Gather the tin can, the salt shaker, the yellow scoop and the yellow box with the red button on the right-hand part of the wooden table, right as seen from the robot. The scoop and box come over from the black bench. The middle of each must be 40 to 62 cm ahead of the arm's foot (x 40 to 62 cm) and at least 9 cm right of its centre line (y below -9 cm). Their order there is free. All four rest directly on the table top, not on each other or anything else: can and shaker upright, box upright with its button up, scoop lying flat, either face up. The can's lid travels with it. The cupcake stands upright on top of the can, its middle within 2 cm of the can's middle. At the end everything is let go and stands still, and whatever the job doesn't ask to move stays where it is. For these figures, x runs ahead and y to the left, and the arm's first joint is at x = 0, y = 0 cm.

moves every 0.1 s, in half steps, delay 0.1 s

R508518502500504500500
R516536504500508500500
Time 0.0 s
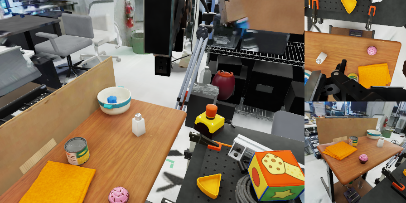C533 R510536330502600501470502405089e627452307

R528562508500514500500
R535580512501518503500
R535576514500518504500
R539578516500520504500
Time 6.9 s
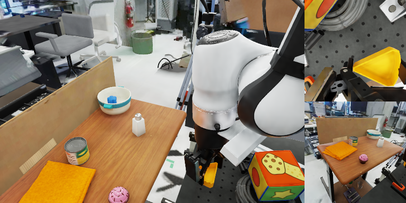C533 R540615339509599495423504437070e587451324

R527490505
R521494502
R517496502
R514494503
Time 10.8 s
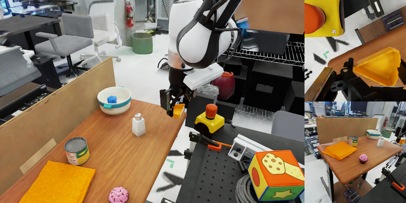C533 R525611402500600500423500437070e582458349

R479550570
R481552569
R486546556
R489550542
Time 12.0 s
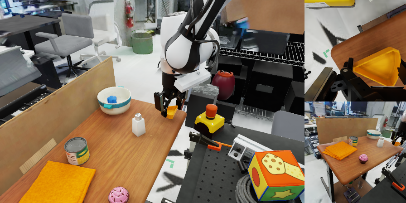C533 R521622414501600497423499436070e575468362

R497536510
R497532510
R495528509
R494524511
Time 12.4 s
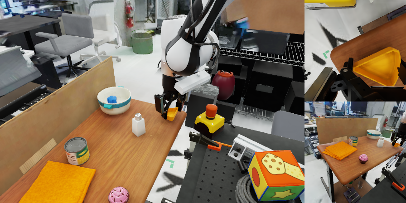C533 R522624414502600497423499436070e575469363

R494520511
R494520511
R494520511
R494518508
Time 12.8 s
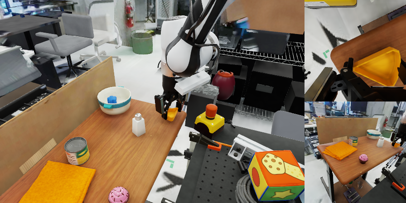C533 R522625415502600498424500435070e574470364

R495514504
R496508503
hold
hold
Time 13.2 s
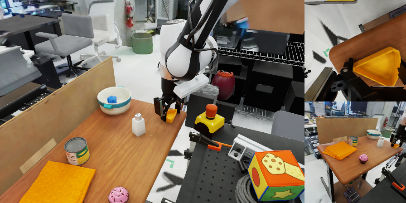C533 R521627415502600499424501435070e572471365

hold
hold
hold
R501498498500500500520
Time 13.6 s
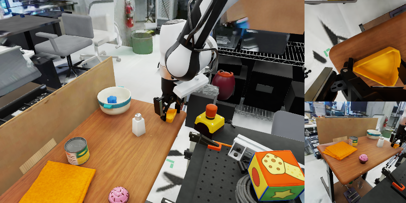C533 R521627416502600499424501435070e572472365

R501498498500500500520
R501498498500500500520
R501498498500500500512
hold
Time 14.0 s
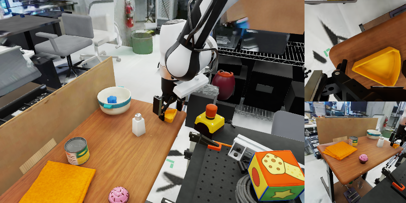C533 R521627416502600499424501435088e572472365

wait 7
R501480498
R501462498
R497428496
R495400488
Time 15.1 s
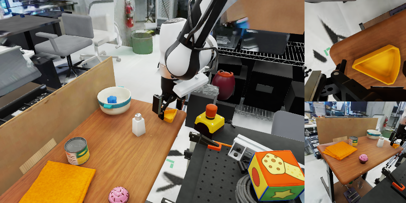C533 R520625416501600500424501435089e573470364

R481380467
R469370452
R457388436496500500471
R451410431496500500471
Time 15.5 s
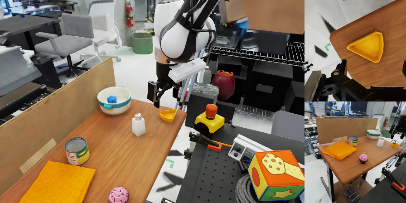C533 R515610415501600502424502435088e577464357

R452436429496502500474
R447458429494502499485
R443472429494502499500
R441480432494502499500
